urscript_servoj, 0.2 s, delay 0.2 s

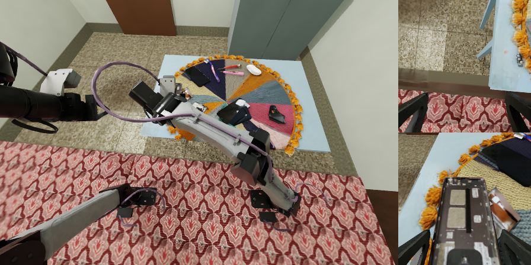R joints 58 143 138 -47 42 43, 415 141 50, 81 4 -58, 2 -100 -4, 79. L joints 14 75 90 -80 6 10, 272 356 163, 44 -1 -90, 3 -100 2, 86. Camera 88 7 459, 36 3 -93, 2 -100 -2
servoj([1.0132, 2.4897, 2.4168, -0.8265, 0.7355, 0.7468]) # right
rq_move(31) # right
servoj([0.2359, 1.3043, 1.5726, -1.3917, 0.1112, 0.1758]) # left
rq_move(11) # left

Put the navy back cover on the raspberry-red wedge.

servoj([1.0183, 2.5341, 2.4520, -0.8763, 0.7704, 0.7581]) # right
rq_move(0) # right
rq_move(10) # left
